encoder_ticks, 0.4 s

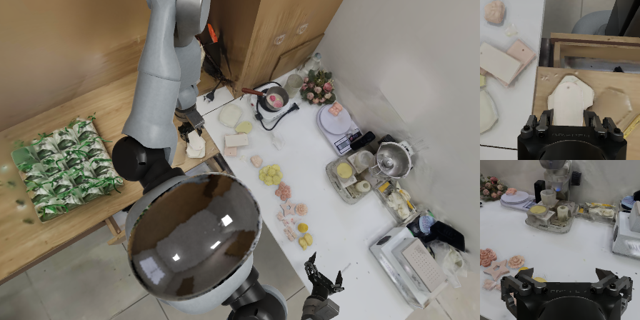R joints -121 73 71 134 20 -31 -37, 301 -348 154, 79 20 -58, 26 -97 1, 102. L joints 115 59 -4 -130 -51 -9 -3, 202 317 60, 0 -21 -98, -100 2 0, 50. Camera -5 -4 1174, 26 12 -96, 78 -61 14
674,2877,2860,3575,2274,1693,1627,102,3359,2723,2005,573,1465,1946,2015,50

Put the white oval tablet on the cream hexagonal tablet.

674,2877,2860,3575,2274,1693,1627,102,3399,2717,1965,570,1452,1975,1993,45
